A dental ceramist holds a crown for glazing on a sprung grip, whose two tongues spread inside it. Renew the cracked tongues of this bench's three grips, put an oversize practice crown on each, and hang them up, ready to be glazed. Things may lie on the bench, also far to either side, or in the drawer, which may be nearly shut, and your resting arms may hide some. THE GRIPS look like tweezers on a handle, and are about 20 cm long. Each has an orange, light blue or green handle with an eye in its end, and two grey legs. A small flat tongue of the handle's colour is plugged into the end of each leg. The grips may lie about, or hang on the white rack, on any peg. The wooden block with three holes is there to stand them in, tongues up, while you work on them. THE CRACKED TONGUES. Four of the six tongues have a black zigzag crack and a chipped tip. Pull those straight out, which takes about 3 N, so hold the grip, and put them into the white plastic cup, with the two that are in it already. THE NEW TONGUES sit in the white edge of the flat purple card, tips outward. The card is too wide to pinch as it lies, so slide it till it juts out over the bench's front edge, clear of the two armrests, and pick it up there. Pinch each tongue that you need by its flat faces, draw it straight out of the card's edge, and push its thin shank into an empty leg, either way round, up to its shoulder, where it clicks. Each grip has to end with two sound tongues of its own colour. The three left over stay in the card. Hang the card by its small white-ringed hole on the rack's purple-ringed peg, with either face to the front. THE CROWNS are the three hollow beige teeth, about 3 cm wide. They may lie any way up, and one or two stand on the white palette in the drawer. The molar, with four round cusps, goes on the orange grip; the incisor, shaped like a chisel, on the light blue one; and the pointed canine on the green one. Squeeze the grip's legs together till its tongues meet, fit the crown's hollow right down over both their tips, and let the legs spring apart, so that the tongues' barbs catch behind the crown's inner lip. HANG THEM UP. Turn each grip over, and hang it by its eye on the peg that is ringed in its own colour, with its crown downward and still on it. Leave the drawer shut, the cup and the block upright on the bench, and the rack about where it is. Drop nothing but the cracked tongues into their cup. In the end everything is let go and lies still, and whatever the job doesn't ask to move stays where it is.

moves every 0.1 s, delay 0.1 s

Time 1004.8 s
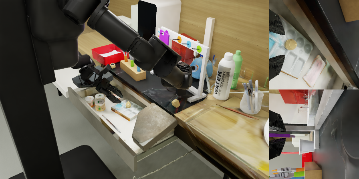C531 R543656583470521593405500470016e514596473 L481711568575565487482500402047e382611616

hold
R503497489 L508507499
R506495480 L515512498
R508496476 L518512498499500499500
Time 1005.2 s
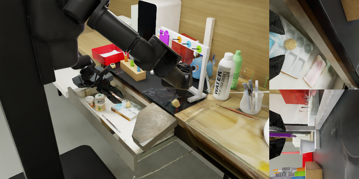C531 R545655578471521593405500470016e514596471 L485714567575565486482500402047e384612614

R505498485 L511507500
R502498489 L507507501
R502497489 L507508500
R504498488 L508507499
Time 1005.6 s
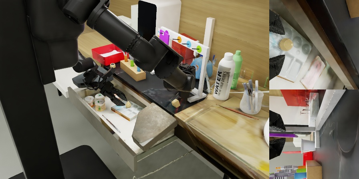C531 R546654574471521593405500470016e514595467 L488716567575564486482500402047e387615611

R503498490 L507506500
R502498492 L506504500
R502498492 L506504500
R502498492 L506504500
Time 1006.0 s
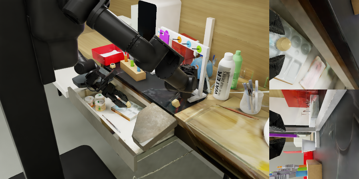C531 R547653571471521593405500470016e515594465 L490718566575564486482500402047e389616609

R502498492 L506504500
R501499494 L505503501
R500500497 L503501501500500500460
L501500502500500500460
